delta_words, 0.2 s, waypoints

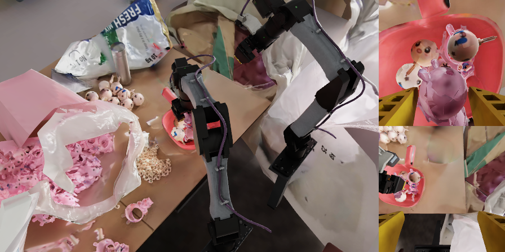R 195 809 928, -39 86 32, 65 1 76, 93. L 1 1027 834, 5 98 18, 88 -13 45, 58. Camera 1137, 0 80 60, 100 0 0

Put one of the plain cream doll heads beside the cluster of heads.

R right 0 L right 2 up 19 near 6 tipnear 1 close 41
